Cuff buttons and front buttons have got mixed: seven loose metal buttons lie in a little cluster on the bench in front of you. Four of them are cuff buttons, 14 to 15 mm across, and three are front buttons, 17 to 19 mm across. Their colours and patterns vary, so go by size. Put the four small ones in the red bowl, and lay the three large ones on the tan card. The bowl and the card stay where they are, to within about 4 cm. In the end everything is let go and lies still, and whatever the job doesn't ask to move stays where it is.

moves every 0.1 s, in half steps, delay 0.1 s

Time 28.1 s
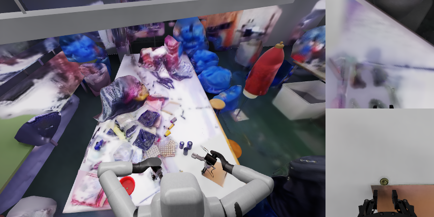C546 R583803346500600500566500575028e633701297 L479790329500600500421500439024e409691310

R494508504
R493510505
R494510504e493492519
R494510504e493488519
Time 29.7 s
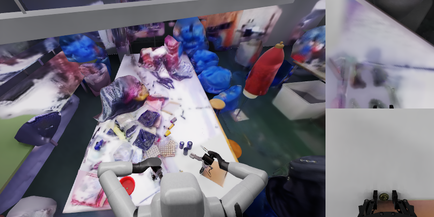C546 R581811348500600500566500575028e629701304 L479790329500600500421500439024e409691310

R500500500
hold
R500498500
hold
R501502498
R500504496
R500504496500500500471
R499504497500500500471
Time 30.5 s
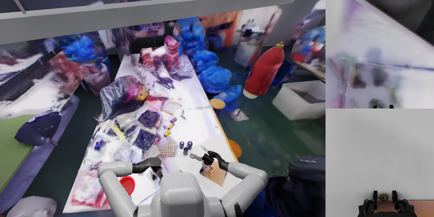C546 R581811348500600500566500575017e629701304 L479790329500600500421500439024e409691310

R499502497500500500483
R499502497500500500483
R499502497500500500483
R499488497
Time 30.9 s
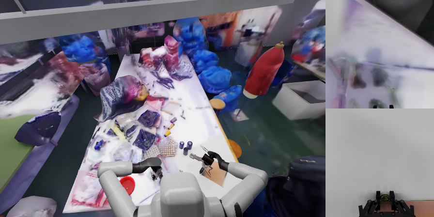C546 R581811348500600501566499575017e629700304 L479790329500600500421500439024e409691310

R499476497
R501460503
R500454504e508470497
R498470504e504476502
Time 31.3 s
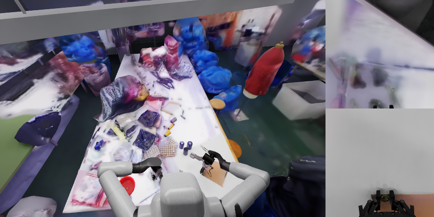C546 R580805347500600500567500575017e630698303 L479790329500600500421500439024e409691310

R502488505
hold
hold
hold
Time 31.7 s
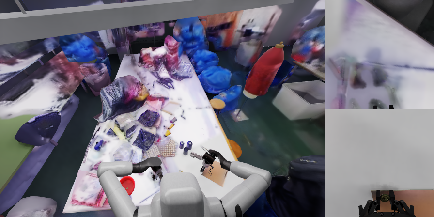C546 R580803348500600501566499575017e632695302 L479790329500600500421500439024e411691312

R522490500 L524500505500506500500
R544482497 L549500513500512500500
R559482498500498500490 L565504516500516500500
R562484497 L569510518500516500500e569496545
R563484498 L569512518500514500500e571492541
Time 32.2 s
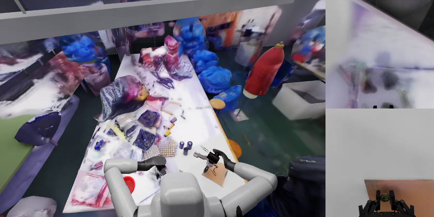C546 R590800347500600500565500576017e635692296 L491791331500600499415500447024e419692317

R565490498 L565512523502514501500
R568494498 L567514522502514501500
R566496497501500498490 L567516517500512500500
R569498496 L564516515500512500500
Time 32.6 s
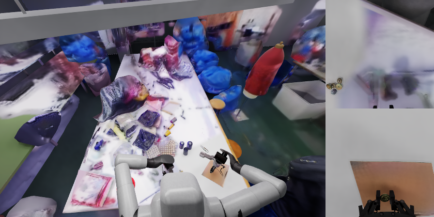C546 R604798346500600500564500577017e638689289 L505794335500600500411500455024e433693324

R572502495500498500490 L559518516500514500500e567502517
R564504496 L551516514500512500500e560498514
R557522497 L547516518502512501500
R555540498 L553518519500514500500
